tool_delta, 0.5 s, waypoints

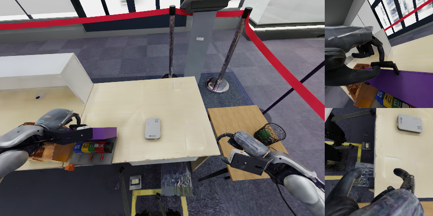R 210 467 138, -59 80 10, -7 -17 98, 60, tips 73 75 133, 62 152 132, 38 110 68, 21 117 74, -1 120 70. L -377 451 232, 0 98 20, 1 20 -98, 13, tips 54 -117 126, 41 -138 134, 17 -116 74, -1 -125 83, -22 -128 77. Camera 638, -3 82 58, 100 3 0

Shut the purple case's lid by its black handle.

R500500500500500500504t500501500 L498615532508500500493t500501500m500500500
